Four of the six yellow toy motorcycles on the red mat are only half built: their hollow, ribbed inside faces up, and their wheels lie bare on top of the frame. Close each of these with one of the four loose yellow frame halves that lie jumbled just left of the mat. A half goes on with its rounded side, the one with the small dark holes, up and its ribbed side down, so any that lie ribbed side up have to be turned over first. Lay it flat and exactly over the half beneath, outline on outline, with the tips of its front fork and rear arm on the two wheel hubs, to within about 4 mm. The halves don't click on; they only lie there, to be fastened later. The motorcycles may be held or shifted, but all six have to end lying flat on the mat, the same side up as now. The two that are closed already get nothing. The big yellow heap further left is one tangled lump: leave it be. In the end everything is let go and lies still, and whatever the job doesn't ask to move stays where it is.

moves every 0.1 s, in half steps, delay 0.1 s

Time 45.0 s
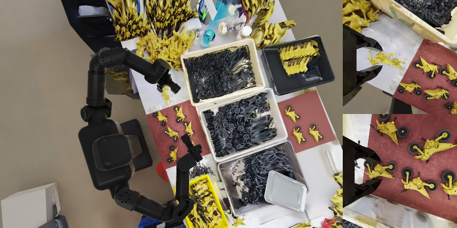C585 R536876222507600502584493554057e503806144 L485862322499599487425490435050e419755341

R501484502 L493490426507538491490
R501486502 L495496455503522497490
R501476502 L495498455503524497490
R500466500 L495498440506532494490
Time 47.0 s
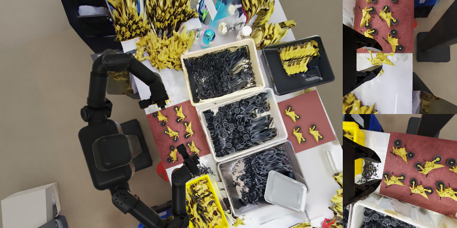C585 R529857208507600502584493554057e498792129 L481861298503600496484504599050e427752337

L502498499501590497490
L499498467506566498490
Re499486498 L493498434508544497490
Re499484498 L493500451504524499490e524500485
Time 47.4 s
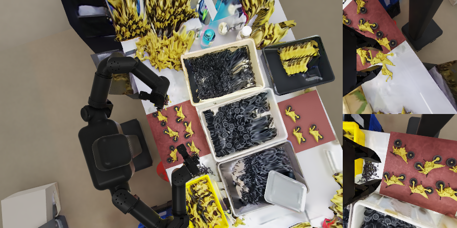C585 R529857208507600503584493554057e498792129 L481860292503600498534501594050e433753333

L493500458506522498490e526500482
L492502441508532497490
L494500453504524499490
L494506460504520501490
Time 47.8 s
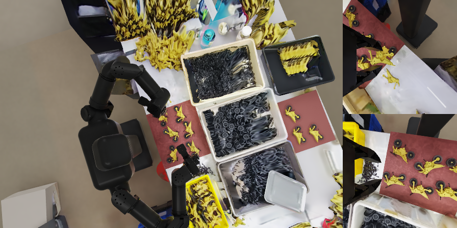C585 R529857208507600502584492554057e498791129 L480860283505600501549496587050e440751328

L494512453506524500490
L494510453506524500490
L497520474504514499490
L501526485502508499490
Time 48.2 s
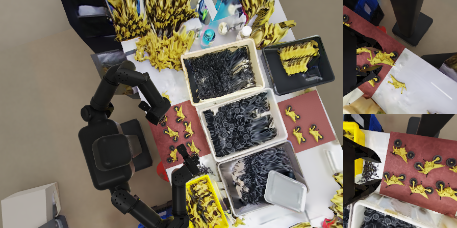C585 R529857208507600502584492554057e498790129 L479863276506600505561492579050e445751322

L497528491501506502490
L500522494
L500518494500504500490
L500514494
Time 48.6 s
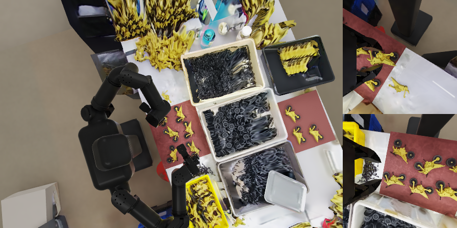C585 R529857208507600502584492554057e498790129 L479868275506600505564492577050e448754321

Re499488498 L498512494
Re499488498 L499512496501504502490
L501514496
L501512496
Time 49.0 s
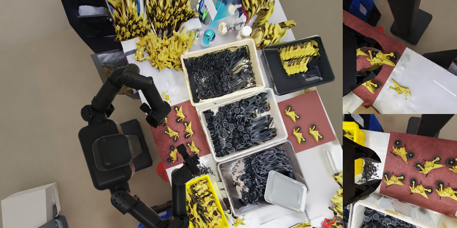C585 R529857208507600502584493554057e498789129 L479870274506600505565492575050e450755320

L499508498
hold
hold
hold
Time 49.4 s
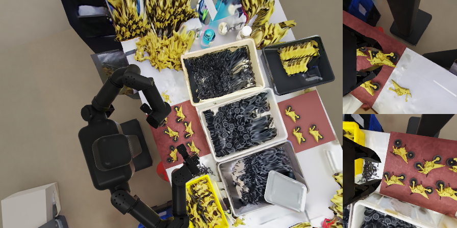C585 R529856208507600503584492554057e498789129 L479871273506600505565493575050e450756320

hold
hold
L504506505501502497490
L505512509
L501512510
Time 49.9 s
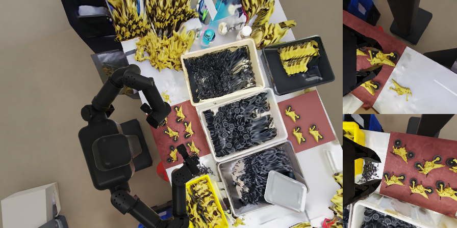C585 R529857208507600502584492554057e498789129 L480872274507600506566491575050e451757320

L503510508
L504510505
L501510504
L501508502
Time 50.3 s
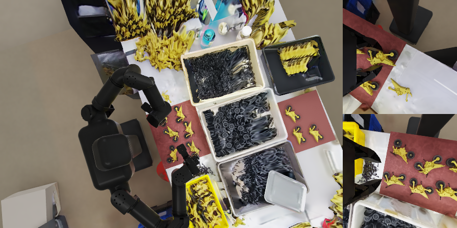C585 R529857208507600502584492554057e498789129 L480874276507600506566491575050e451758321

L501506502
L500506500
L500504500
hold
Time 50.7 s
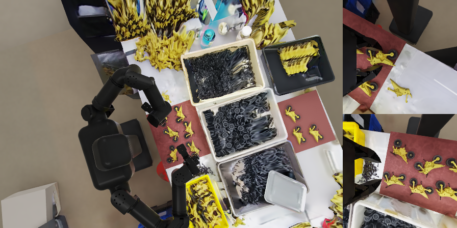C585 R529857208507600502584492554057e498789129 L481875276507600506566491575050e451759321

hold
hold
L500502500500500500514
L500502500500500500509
L500502500500500500506
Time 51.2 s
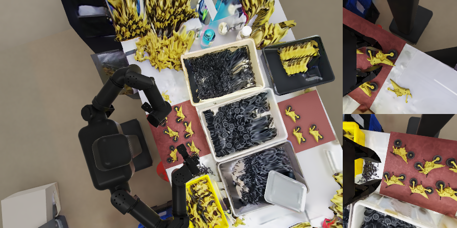C585 R529857208507600502584492554057e498789129 L480875276507600506566491575057e451759321

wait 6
L500492500
L500486500
L499472498
L497464497
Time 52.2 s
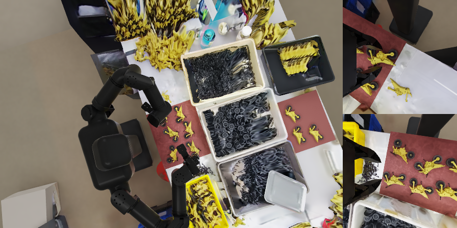C585 R529857208507600502584492554057e498789129 L480873276507600506566491575058e450757321

L499456496
L497452497
L502454512505506502500
L506460528511512507500
